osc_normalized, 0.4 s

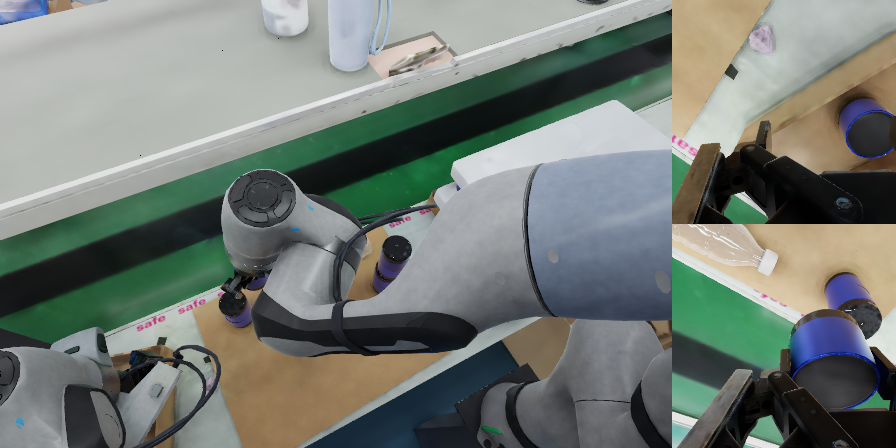R 447 69 214, 24 15 -96, -56 83 -1, 60. L 335 330 128, 4 -1 -100, -68 73 -3, 88. Camera 138 40 852, 45 -22 -87, -43 -90 0

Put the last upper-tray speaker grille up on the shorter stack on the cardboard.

[-0.034, 0.226, -0.082, 0.026, -0.006, 0.124, 0.55, -0.038, 0.221, -0.091, 0.002, 0.027, 0.177, -1.00]
